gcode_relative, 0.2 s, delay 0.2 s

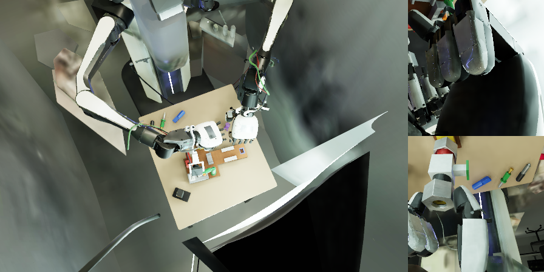R 413 0 144, -66 6 -75, -12 -99 3, 37, tips 43 104 67, 46 42 73, 22 75 5, 35 74 -9, 46 75 -28. L 410 116 126, -38 -69 -62, 92 -28 -26, 34, tips 38 -104 73, 39 -44 75, 22 -73 14, 36 -74 -2, 51 -73 -16. Camera 766 -135 1452, -26 10 -96, 37 93 0

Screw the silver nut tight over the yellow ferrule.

T1 G91 G1 X-0.2 Y-0.1 Z-0.9 A-0.2 B-0.2 C-7.8 S21.3
T2 G91 G1 X0.0 Y0.0 Z0.0 A0.0 B0.0 C0.0 S39.3
